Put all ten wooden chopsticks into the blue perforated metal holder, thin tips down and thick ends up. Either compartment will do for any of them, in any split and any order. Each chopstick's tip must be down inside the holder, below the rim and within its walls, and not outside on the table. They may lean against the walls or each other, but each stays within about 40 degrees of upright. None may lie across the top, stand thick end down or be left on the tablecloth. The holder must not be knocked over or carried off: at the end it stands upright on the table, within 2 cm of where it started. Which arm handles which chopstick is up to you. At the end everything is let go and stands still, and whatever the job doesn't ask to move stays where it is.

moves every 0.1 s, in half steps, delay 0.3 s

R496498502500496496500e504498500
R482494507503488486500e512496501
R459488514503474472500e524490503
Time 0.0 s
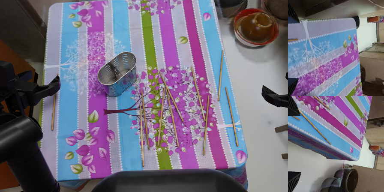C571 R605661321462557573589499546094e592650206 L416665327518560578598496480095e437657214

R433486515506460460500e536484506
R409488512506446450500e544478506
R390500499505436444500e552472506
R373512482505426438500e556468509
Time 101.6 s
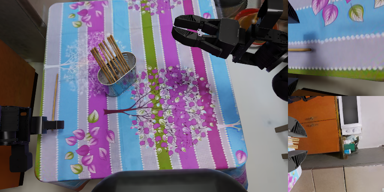C571 R518609334403498526525511596025e618627245 L413688284499598518400500496095e375580221

L500500500500498500460
L500502500500498498460
L500504500500498498460
L498508500500498500463
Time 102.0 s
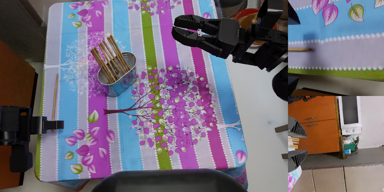C571 R518609334403498526525511596025e618627245 L413688284499598518400500496085e375581221

L498510500500498500473
L498510498500500500484
L498510498500500500494
L498510500
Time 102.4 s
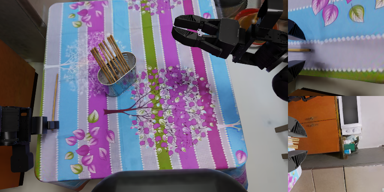C571 R518609334403498526525511596025e618627245 L414689284500598518400501495035e375581221

L498510500
L498510500
L498510498
L498510498
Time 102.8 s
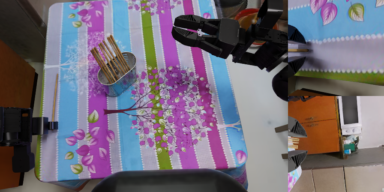C571 R518609334403498526525511596025e618627245 L414691284500598518400501495024e375581222

L500500500
L500500500
hold
hold
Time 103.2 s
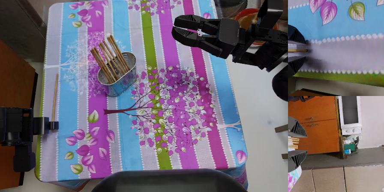C571 R518609334403498526525511596025e618627245 L414692285500598518400501495024e375580223

L498500500500500500476
L498500500500500500476
L498502500500500500483
L498502498500500500495
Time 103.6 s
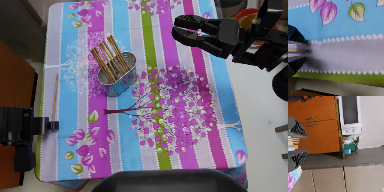C571 R518609334403498526525511596025e618627245 L414692285500598518400501495021e375580223

L498502498500500500495
L498502498500500500495
L498502498
hold
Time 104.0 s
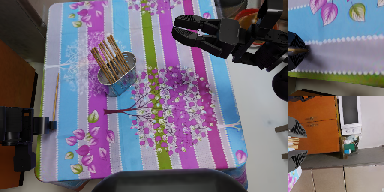C571 R518609334403498526525511596025e618627245 L414691285500598518400501495005e375580223

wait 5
L498502498
L498482498494496498495
L498462498490494494495
L500442506485488487495
L502434508479482483495
L497432512479480483495
L498436510479480481495
L500440508477480481495
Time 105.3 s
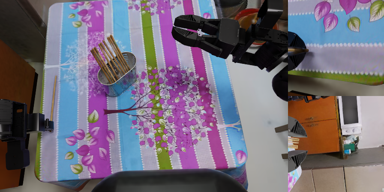C571 R518609334403498526525511596025e618627245 L415684283507600507401508488005e375578224

L500442508477480481495
L500446508477478481495
L502448506477478481495
L504452504477478481495
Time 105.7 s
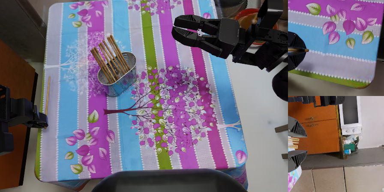C571 R518609334403498526525511596025e618627245 L416671283522597492406518471005e377571230

L504454504477478481495
L506456506477478481495
L508456508477478481495
L510458508477476481495
